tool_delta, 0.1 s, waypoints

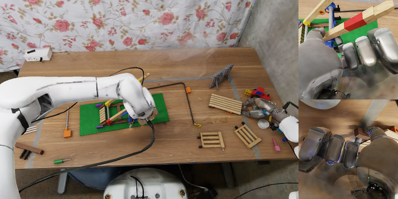R 485 882 536, -44 87 21, -42 1 -91, 9, tips -39 -156 235, -38 -172 236, -19 -147 138, 2 -149 134, 22 -157 126. L -78 760 478, -41 33 85, 68 73 5, 26, tips -72 151 225, -70 185 226, -35 155 127, -17 158 124, 2 165 116. Camera 896, 0 83 56, 100 0 0

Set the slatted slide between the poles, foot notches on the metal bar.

R484501471500501500491r500500500l500500500 L500499495500500500502i500499500
